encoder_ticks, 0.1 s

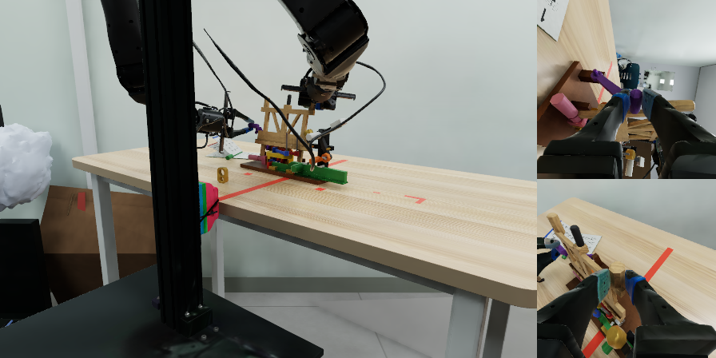R joints 27 30 -47 76 45 12 -12, 401 -32 176, 67 63 -39, 64 -76 -13, 15. L joints -14 1 -34 50 -75 -23 47, 396 166 111, 92 -36 -15, 15 -3 99, 13. Camera -400 -547 230, 75 61 -25, 63 -77 0
2359,2385,1517,2918,2559,2179,1907,15,1894,2063,1660,2616,1195,1791,2584,13

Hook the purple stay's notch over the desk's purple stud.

2359,2385,1517,2918,2559,2179,1907,0,1900,2069,1658,2602,1196,1745,2574,0
